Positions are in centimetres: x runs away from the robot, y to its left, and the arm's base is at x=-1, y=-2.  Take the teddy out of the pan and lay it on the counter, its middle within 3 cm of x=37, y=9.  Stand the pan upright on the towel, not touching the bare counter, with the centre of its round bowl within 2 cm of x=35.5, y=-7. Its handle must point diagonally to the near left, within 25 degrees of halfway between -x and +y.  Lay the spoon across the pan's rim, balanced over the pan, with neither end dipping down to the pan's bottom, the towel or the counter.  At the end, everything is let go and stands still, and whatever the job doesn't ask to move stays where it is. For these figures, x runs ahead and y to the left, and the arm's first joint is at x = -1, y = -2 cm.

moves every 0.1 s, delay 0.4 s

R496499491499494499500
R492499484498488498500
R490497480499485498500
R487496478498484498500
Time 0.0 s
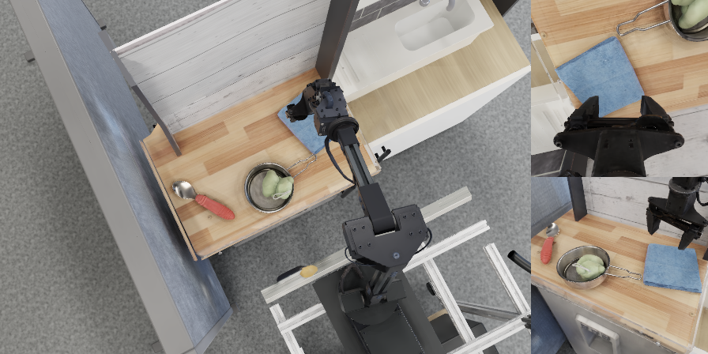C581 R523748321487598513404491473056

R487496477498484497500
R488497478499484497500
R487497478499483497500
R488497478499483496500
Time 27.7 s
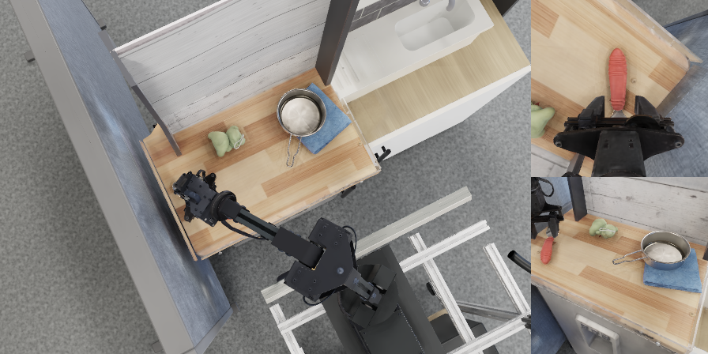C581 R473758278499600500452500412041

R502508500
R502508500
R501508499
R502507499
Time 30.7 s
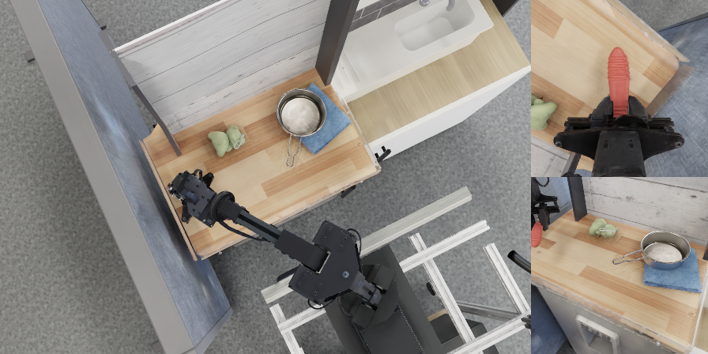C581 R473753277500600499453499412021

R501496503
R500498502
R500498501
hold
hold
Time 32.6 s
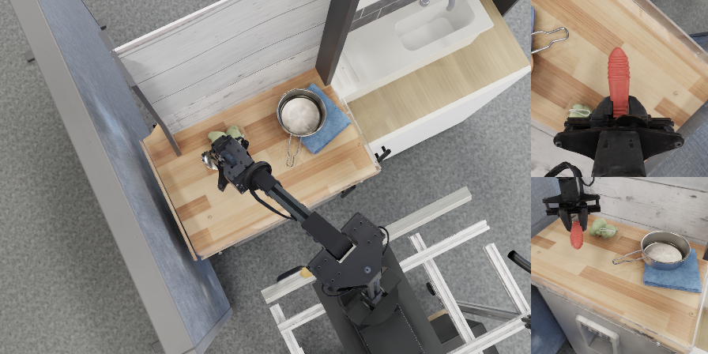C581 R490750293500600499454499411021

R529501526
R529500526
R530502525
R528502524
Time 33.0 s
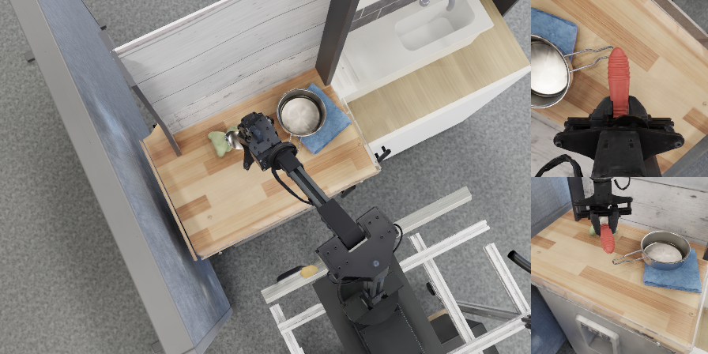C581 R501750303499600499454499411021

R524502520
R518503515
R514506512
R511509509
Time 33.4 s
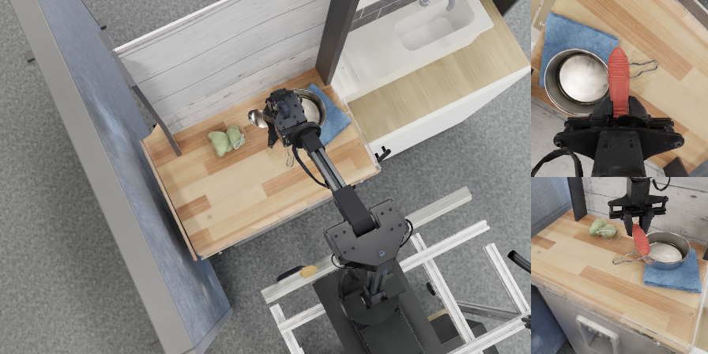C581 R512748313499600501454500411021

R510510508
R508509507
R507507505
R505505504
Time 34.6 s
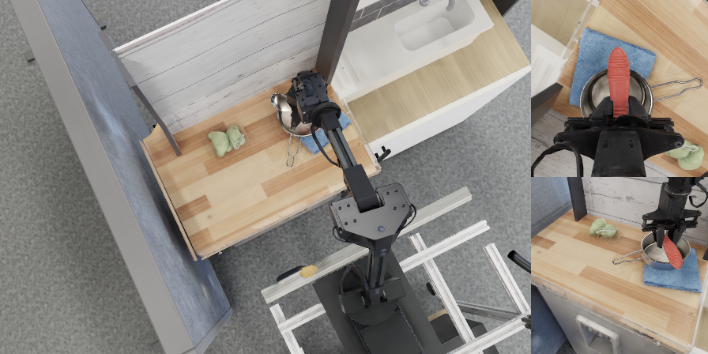C581 R521753321499600500452500412021

R501503500
R501502500
hold
hold
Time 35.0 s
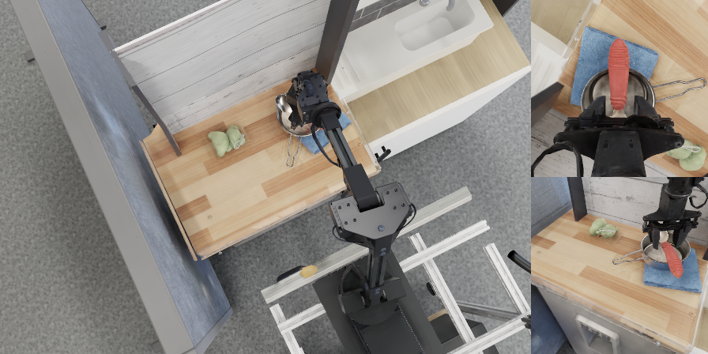C581 R521754322499600501453501412039

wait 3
R500487500500500500516
R500475500500500500516
R509467487500500500508
R517461476
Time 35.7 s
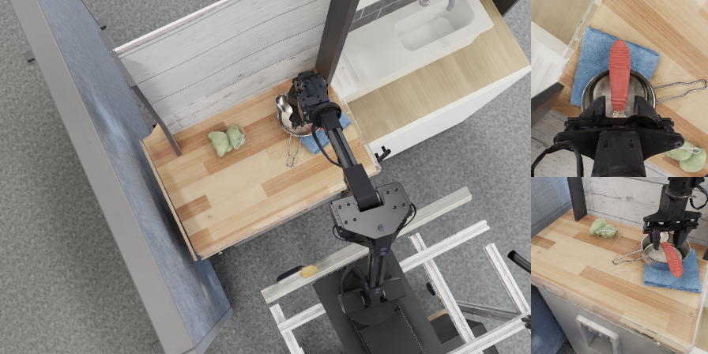C581 R521754322499600501453501412039

R521472472
R519486474
R515493478
R513494482
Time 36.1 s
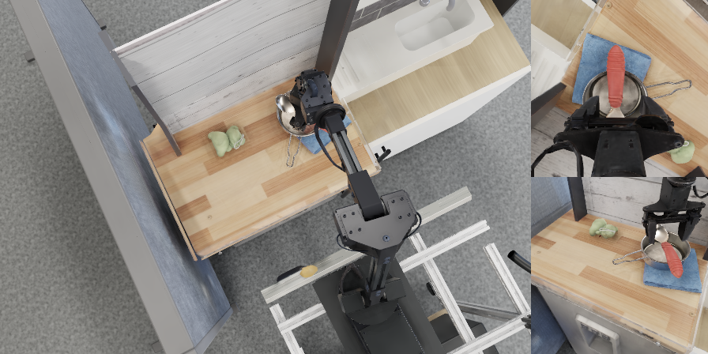C581 R523747319499600500453499411055

R509494489
R507495491
R506496492
R506496493
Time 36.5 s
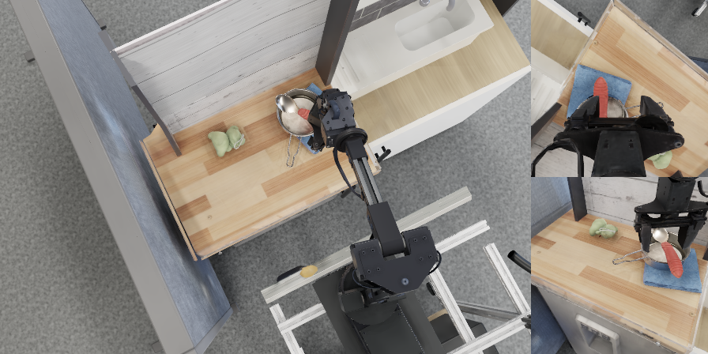C581 R531742308499600498453498412055

R505496494
R505496495
R505497494
R505497494
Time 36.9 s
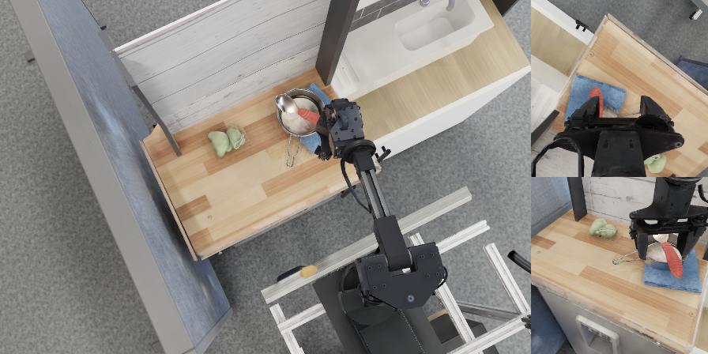C581 R533741304499600499453498412055

R504497496
R502497499
R501498500
R501498501
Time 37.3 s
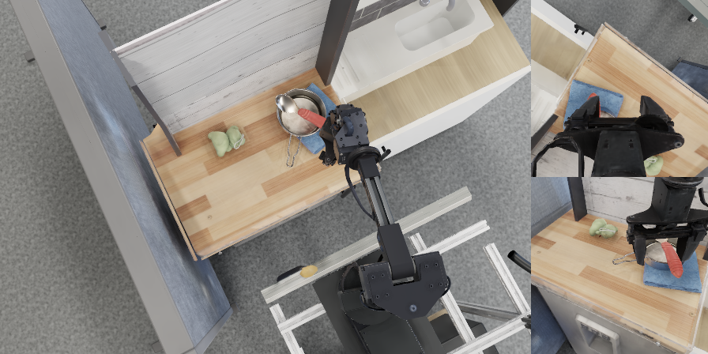C581 R535740302499600499453498412055

R501498501
R501498500
hold
hold
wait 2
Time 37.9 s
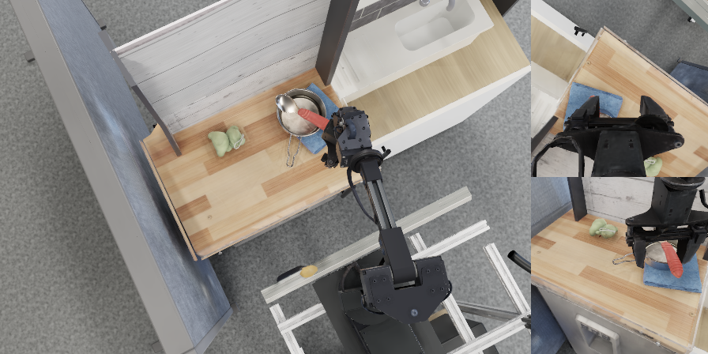C581 R536740301499600499453499412055

hold
hold
hold
hold
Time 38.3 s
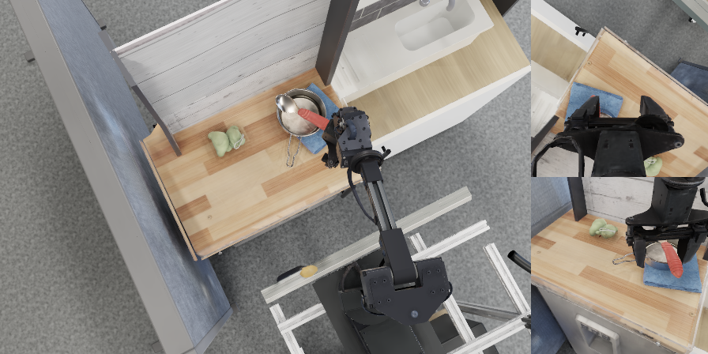C581 R536740301499600500453499412055

hold
hold
hold
hold
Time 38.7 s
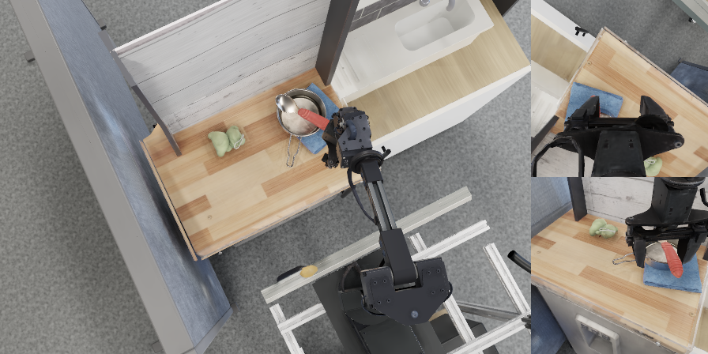C581 R536740301499600500453499412055

hold
hold
hold
hold
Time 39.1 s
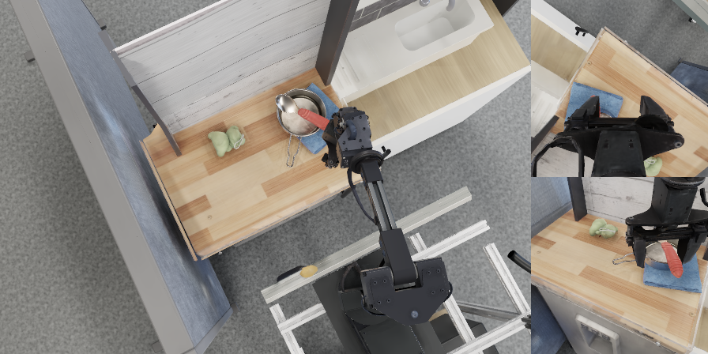C581 R536740301499600500453499412055

done
